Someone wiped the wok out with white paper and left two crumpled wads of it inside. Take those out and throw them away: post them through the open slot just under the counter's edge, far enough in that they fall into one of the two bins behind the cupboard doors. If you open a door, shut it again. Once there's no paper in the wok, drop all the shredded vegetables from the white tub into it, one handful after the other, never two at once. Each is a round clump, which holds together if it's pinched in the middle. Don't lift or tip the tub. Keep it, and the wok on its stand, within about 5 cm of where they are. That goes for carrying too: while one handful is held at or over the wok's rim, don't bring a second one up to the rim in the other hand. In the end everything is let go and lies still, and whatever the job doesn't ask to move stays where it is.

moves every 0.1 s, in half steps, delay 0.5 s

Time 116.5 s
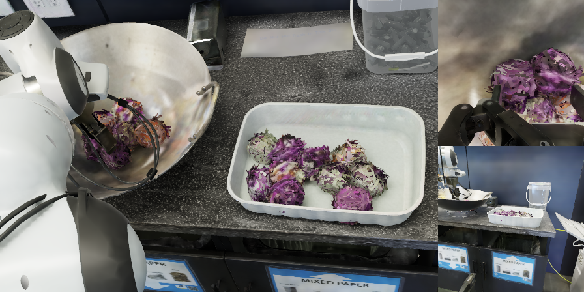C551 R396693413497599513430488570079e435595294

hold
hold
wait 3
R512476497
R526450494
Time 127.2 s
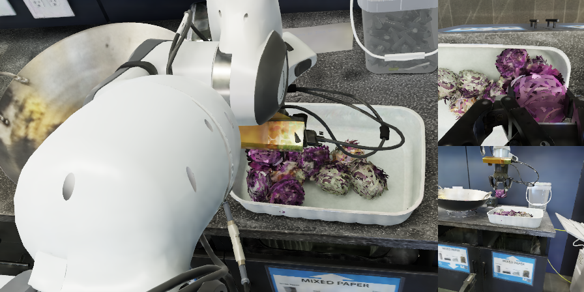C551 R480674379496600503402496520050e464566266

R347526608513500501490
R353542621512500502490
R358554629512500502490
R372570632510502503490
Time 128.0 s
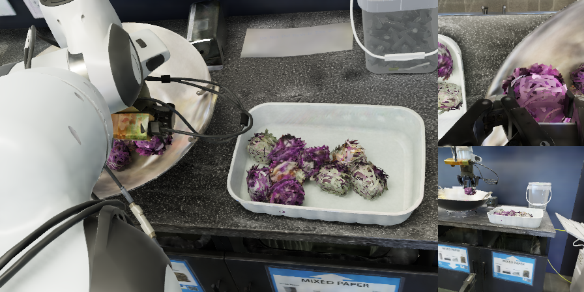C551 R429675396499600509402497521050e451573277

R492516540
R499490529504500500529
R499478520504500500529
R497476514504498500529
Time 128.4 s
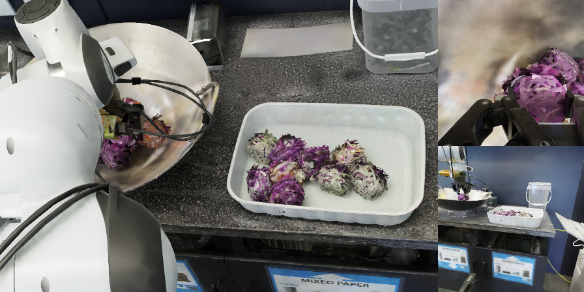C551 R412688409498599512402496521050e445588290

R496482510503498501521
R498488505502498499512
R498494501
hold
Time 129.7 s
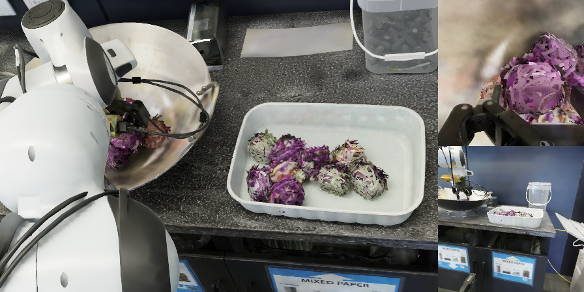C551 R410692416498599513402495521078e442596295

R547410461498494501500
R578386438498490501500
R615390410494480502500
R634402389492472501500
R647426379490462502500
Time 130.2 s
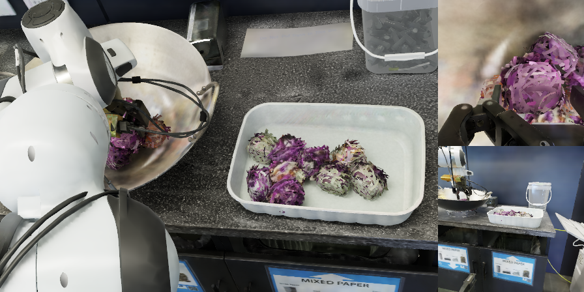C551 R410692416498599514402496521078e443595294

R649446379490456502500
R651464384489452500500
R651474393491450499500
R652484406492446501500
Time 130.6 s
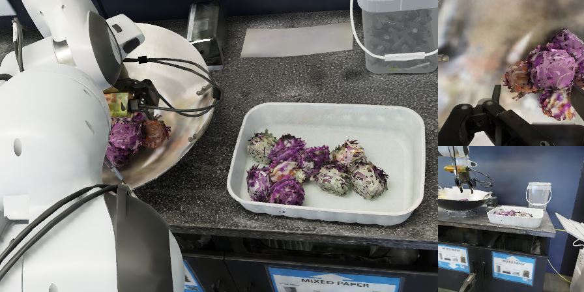C551 R422677412500599514401498514078e448585288

R650488417492446501500
R653494431492446501500
R654500444493446503500
R654508459494448502500
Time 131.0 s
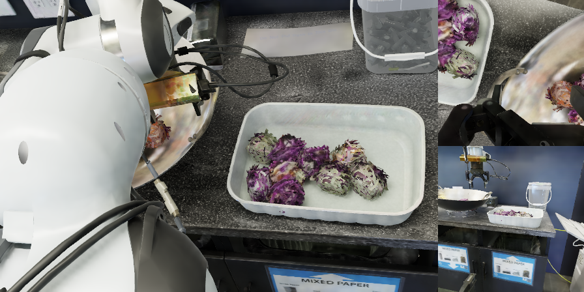C551 R448668399500600509400500492078e457573277

R657514473494448502500
R660528491494452502500
R665540508496456502500
R660564526497466503500
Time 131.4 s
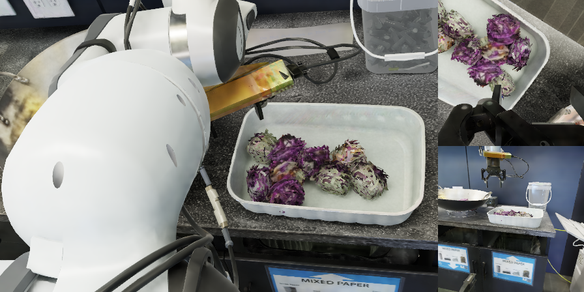C551 R476667387501600503406502465078e465569270

R651582538500474504500
R612590541502484506500
R575592541502492506500
R539562536504496505500
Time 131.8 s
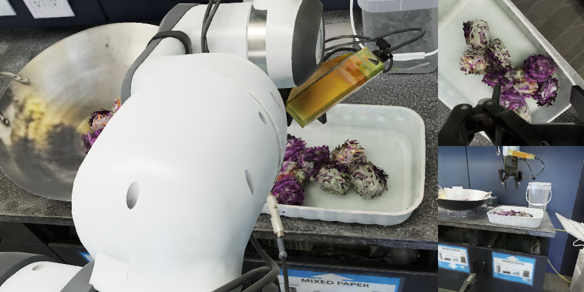C551 R502668380502600499418501442078e472571268

R516532534
R508508529507498501500
R504496526506500500500
R502494525e497508510
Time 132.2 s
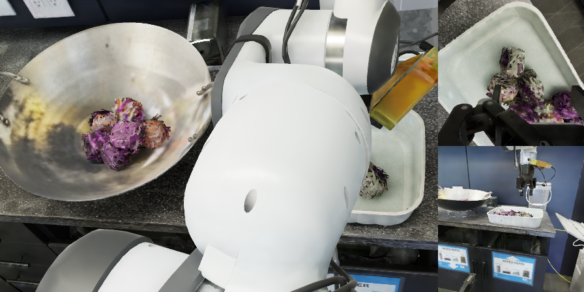C551 R523679380502600496427499432078e481581273

R500500522
R500506515
R501510508
R503508503
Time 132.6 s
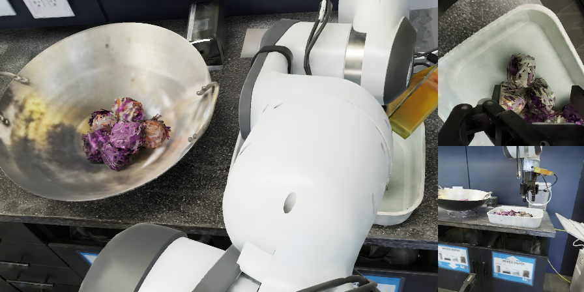C551 R527685381501600496427498431078e485587276

R503504501
hold
R496496502
R496496500
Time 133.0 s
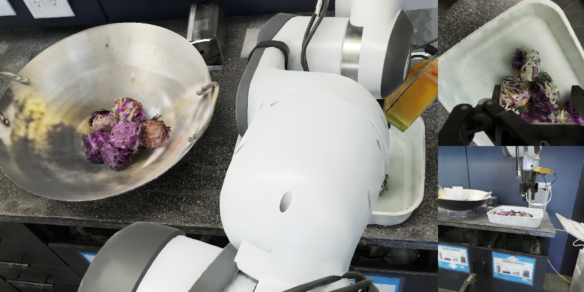C551 R526684384501600497428499431078e484587277

R497496499
R498498496
R500498496
R500498496
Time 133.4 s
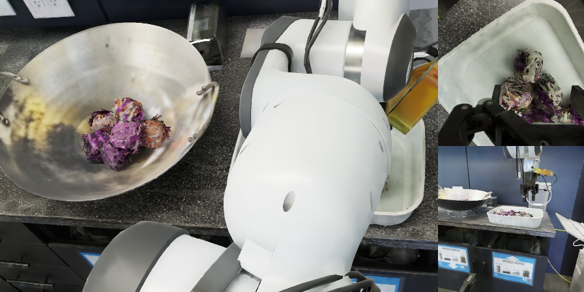C551 R527686384501600498427499432078e484588277

R498498496
R498498496
R498498496
R498498496
R498498496
R498498496
R498498496
R498498496
R498500496
R498500496
R498500496
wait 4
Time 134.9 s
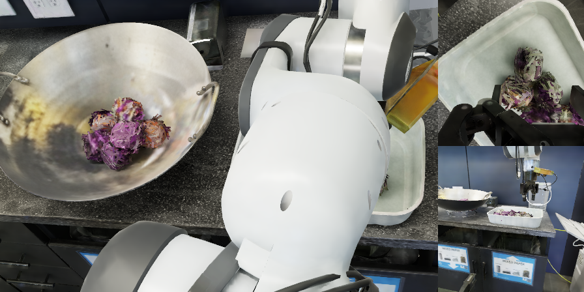C551 R527685385501600498427500431078e484588278

hold
R497534497503498501500
R493568494
R493608492504494500500
R493632494504492500500
R497632499504494500500
R502622506
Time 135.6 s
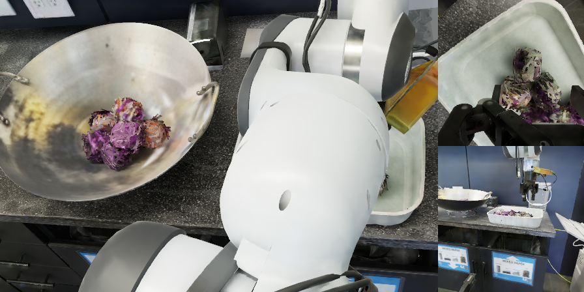C551 R527685384501600498427500431078e484588277

R508602510
R510584513
R509556516
R508532519
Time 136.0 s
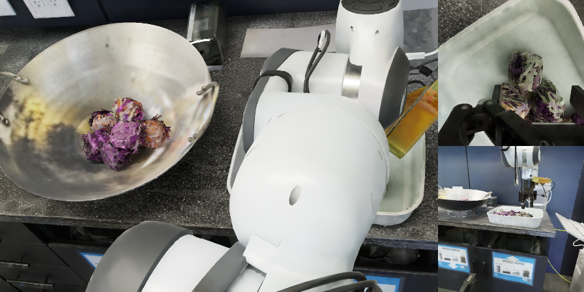C551 R525698382501600500429500430078e485589278

R508516519
R508508520
R508508519
R509508518
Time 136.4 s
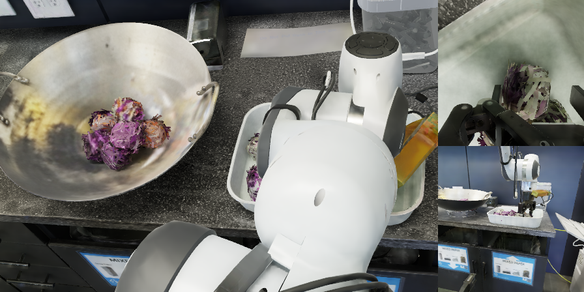C551 R525713381500600500429500430078e488594280

R506510519501498497460
R502510516502500499460
R498510512500500500460
R499506507500502500460
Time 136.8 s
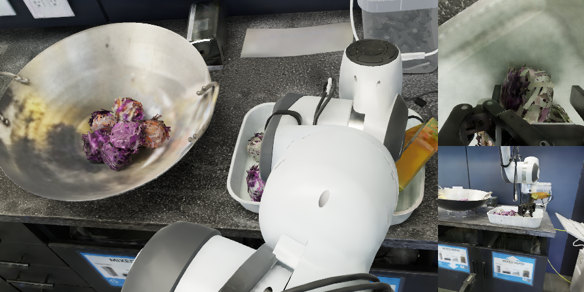C551 R525715381500600501429500429078e488596280

R499502503500502500460
R499498498500502500460
R498500496498502501460
R498498496498502501460
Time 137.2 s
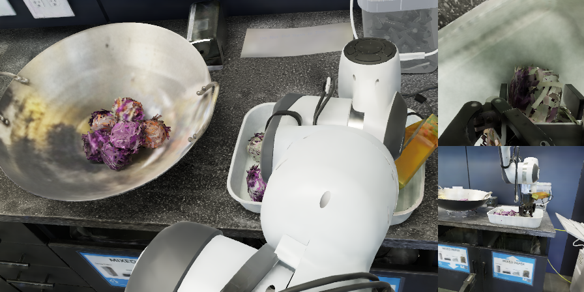C551 R526716383501600501430502428061e488597281

R498498496498500501460
R498498496
R498498496
R498498496
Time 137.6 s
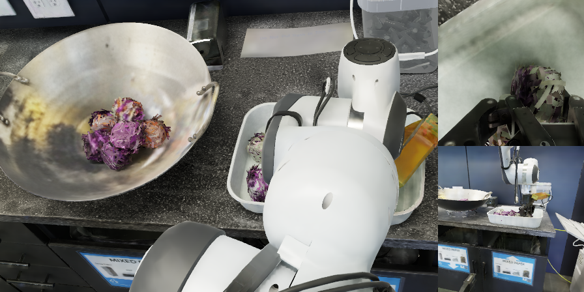C551 R526716384501600502430502428042e488598282

R498498496
R500500496
hold
hold
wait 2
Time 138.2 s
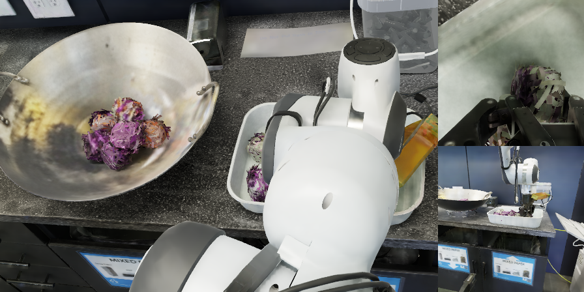C551 R526716384501600501430502429042e488598282

hold
R497474499
R494450496
R471408488502500499490
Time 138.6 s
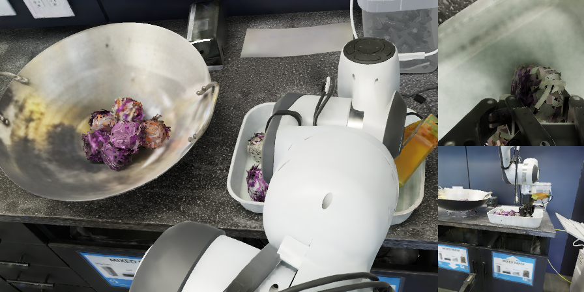C551 R526716383501600501430501429042e488598282

R451372475
R412356460503504503490
R381354443504508505490
R352372433507512508490
R338390426509512507490
R330412433511514506490
R331426441516516507490
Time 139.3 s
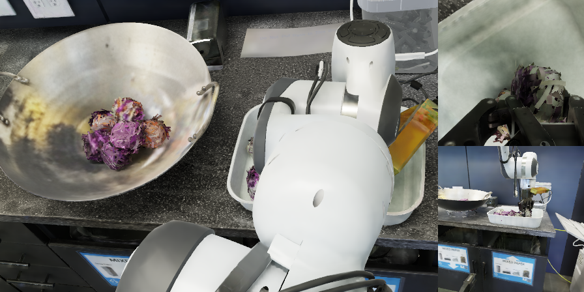C551 R523706386501600502431503428042e486593279

R330442455517518506490
R332450465518520508490
R334460479520520507490
R335466492520522507490
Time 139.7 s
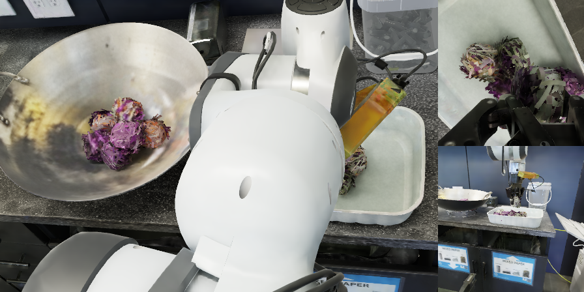C551 R502687383497600506428502430042e478577271

R337472508520522507490
R339478518521522509490
R343484534523522508490
R347488543523522510490
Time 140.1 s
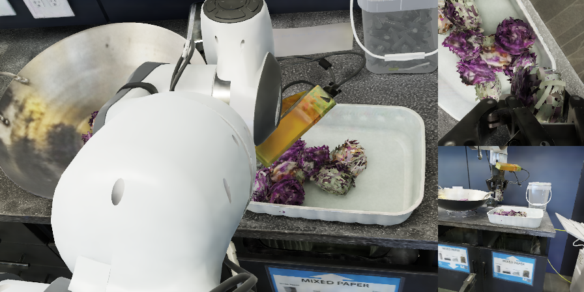C551 R475678382493599513424503435042e468567264

R352496556523520508490
R356504570521520509490
R361514587519518510490
R363520603520518511490
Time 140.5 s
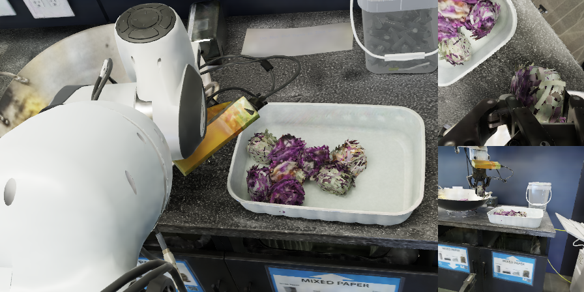C551 R448674386490597522419505441042e460563263

R367528619520516511490
R368534627520516511490
R372542636517514510490
R374546642516512508490
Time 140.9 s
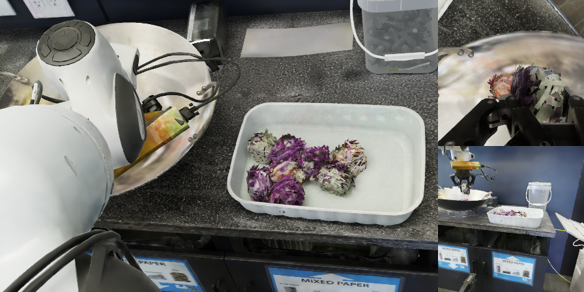C551 R423672393488594532415507448042e454565267

R385556646514510507490
R396566646510508504490
R426574621507506501490
R451574596504506500490
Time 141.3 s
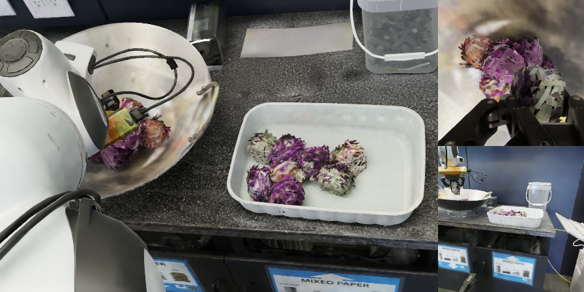C551 R401675406487591540411507455042e447574278

R475552566504504500490
R492524544504504500490
R499502529506504498537
R501490519503502497537
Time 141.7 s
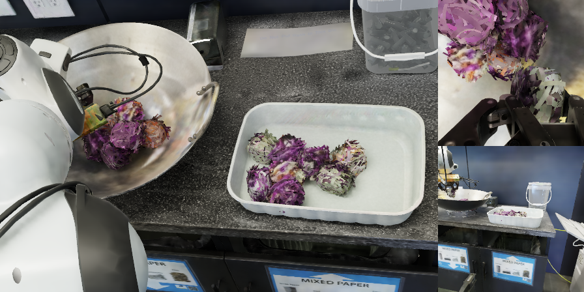C551 R383683423485588545410506458042e438590291

R498488512503502497537
R499490507503502497528
R499498503501502497519
R500504500500502500510
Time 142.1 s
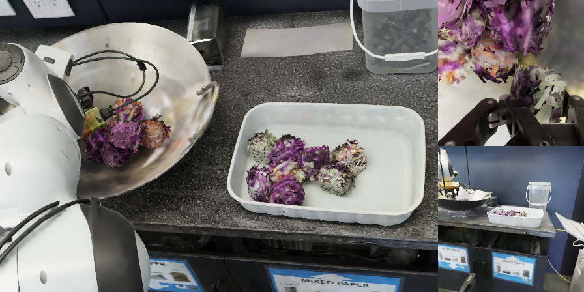C551 R379692432484588545409505459042e433604298

R501504497
R502504499
hold
hold
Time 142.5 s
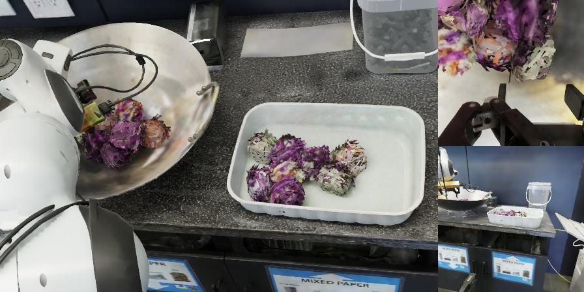C551 R379690434485587547409506459073e432605298

hold
hold
hold
R513472488
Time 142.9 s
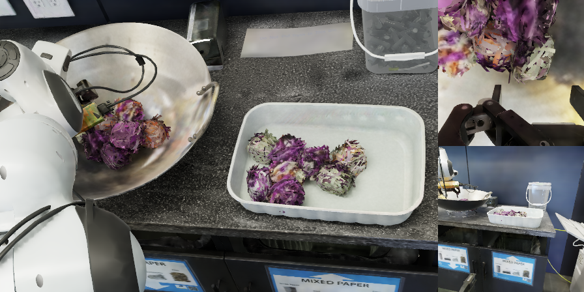C551 R379691434486587547409507460078e432605298

R524446479
R567422453498506501500
R606408422494514502500
R643412394490528506500
R661422376486538508500
R670440366482548509500
R672454365480554510500
R675466368479562511500
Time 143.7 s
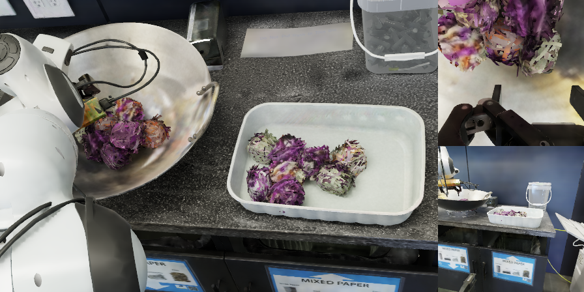C551 R383685434487587548408507462078e434601296

R677474374476568510500
R679478382474572511500
R676480391473574513500
R674484403473576513500
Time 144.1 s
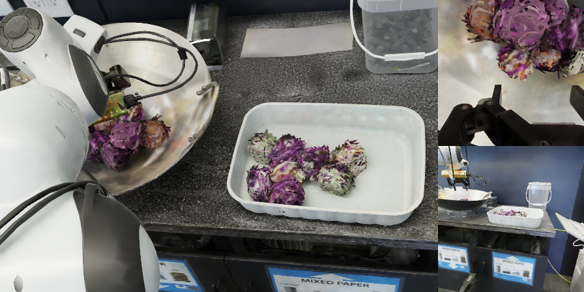C551 R407674424493589545402501482078e443584287

R674490414473576513500
R673496425476574514500
R671500437476572514500
R671506452477570514500
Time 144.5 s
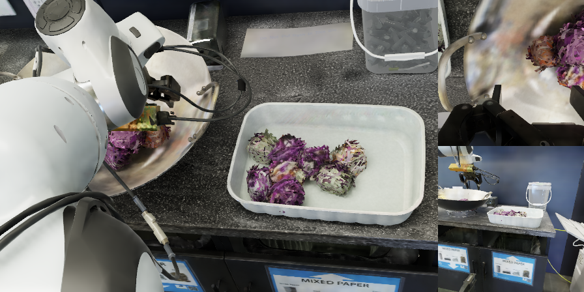C551 R435671412502593536402495518078e448573278

R669510465479566513500
R669524485482560514500
R668538498484554513500
R662558511486542512500
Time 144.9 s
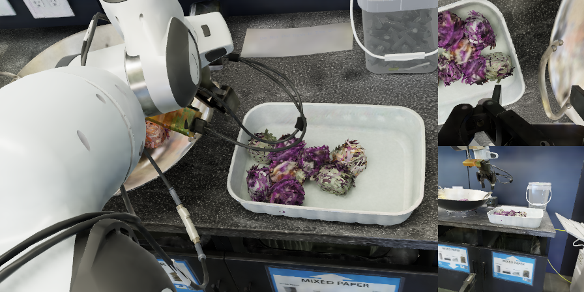C551 R464670401508597522417494556078e453569273

R657572520489532509500
R616582526492518507500
R579586528496510506500
R536560524498504505500
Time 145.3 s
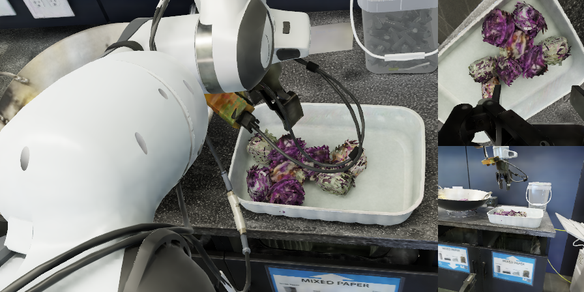C551 R492670394508599510441497581078e460573275

R509532518
R499506513
R497494508
R494494502
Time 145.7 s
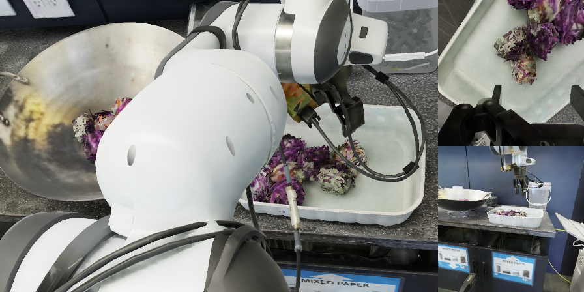C551 R515679395507600503456500590078e468583283

R493498499
R493502499
R496504500
R497504499
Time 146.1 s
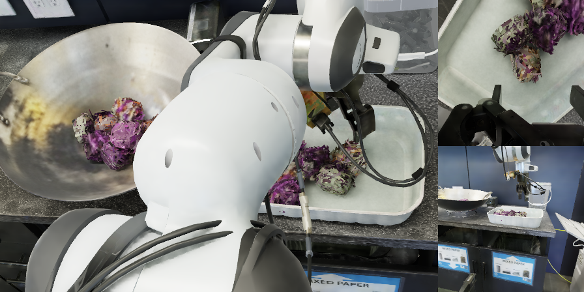C551 R519686397507600503457500590078e471590287

hold
hold
hold
hold
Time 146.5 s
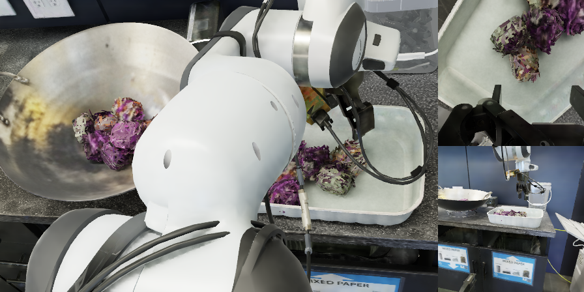C551 R518685397506600503458500591078e471590287

hold
R504532500503496501500
R508568499503492503500
R509606501505488502500
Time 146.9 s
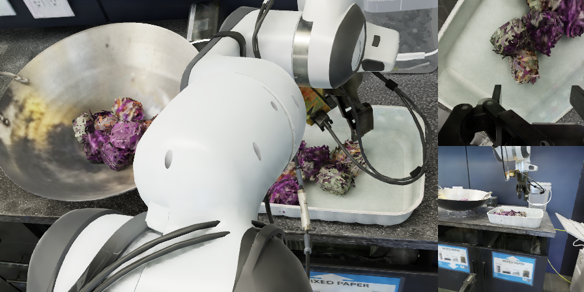C551 R518685397505600502457500590078e471590287

R510634504510488503500
R509632507509490501500
R505618507508494499500
R502592510506498498500
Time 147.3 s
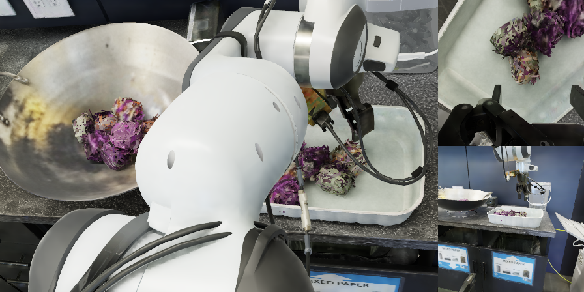C551 R518687397504600502456500590078e472591287

R500570511506498498500
R501540513506500498500
R503516514506500498500
R503502514506500498500
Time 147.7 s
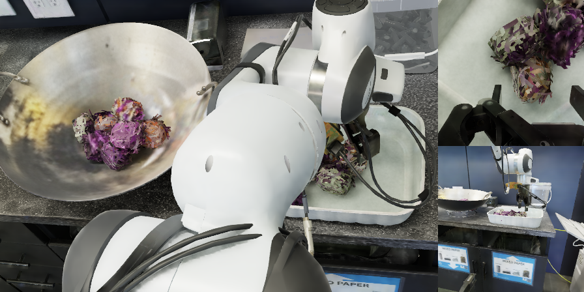C551 R520705397502600504451498587078e475598289

R503496514506500498500
R503498512506500498500
R502500510
R501502508504500498460
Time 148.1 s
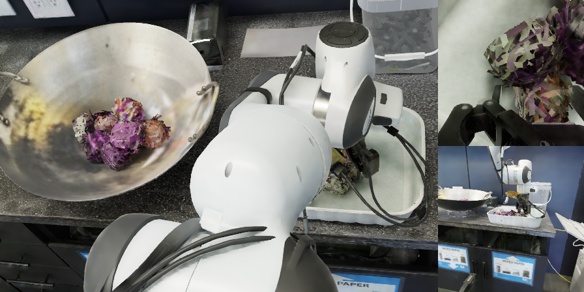C551 R519716396502600504451497587078e476604292

R500502504504500498460
R498502501502500499460
R499502498500500500460
R498502496500500500460
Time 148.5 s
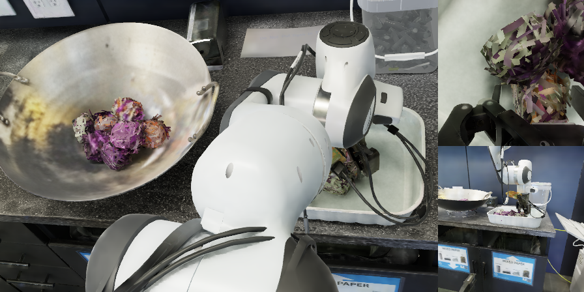C551 R520716398502600505451497587078e476604292

R498502496500500500460
R498502496500500500460
R498502496500500500460
R498500496
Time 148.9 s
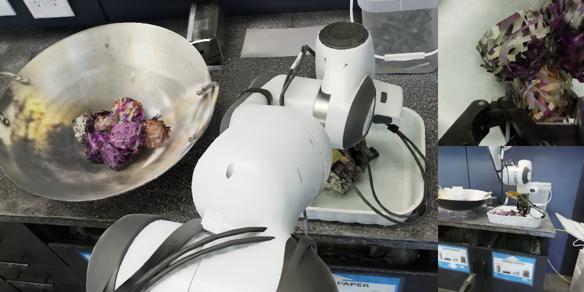C551 R520716399502600507451495587051e476604292

R498500496
R498500496
R498500496
R498500496
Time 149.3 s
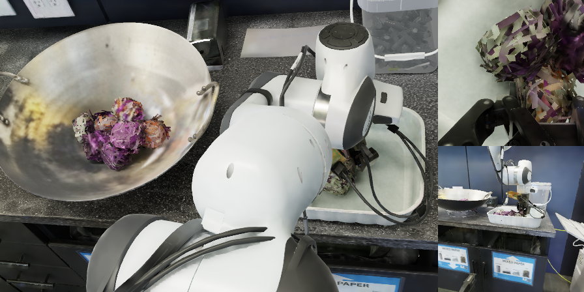C551 R520716399503600507451495587047e476604292

R498500496
R498500496
R498500496
R498500496
R498500496
R498500496
R498500496
R498500496
R498500496
R496476495
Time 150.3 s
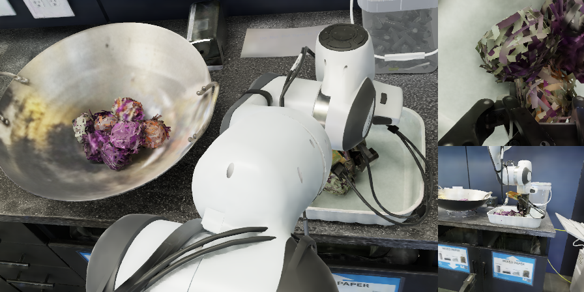C551 R520716399503600507451495587047e476604292

R496452495
R484404498
R475360502502498499490
R449328508504496500490
R431312511506494500490
R405320517509492501490
R391334523511492500490
R378356530511492500490
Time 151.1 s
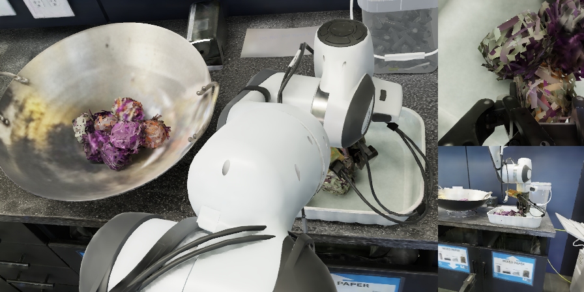C551 R519711399503600508451494587047e475600290

R370374536513494499490
R363392545515494500490
R359404551517494500490
R355420563520494501490
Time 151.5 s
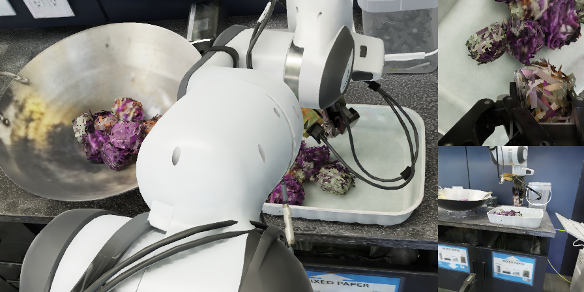C551 R509686403502599514447489584047e470588285

R354432570523494499490
R352450578523494499490
R351462580523494497490
R353480584523494497490
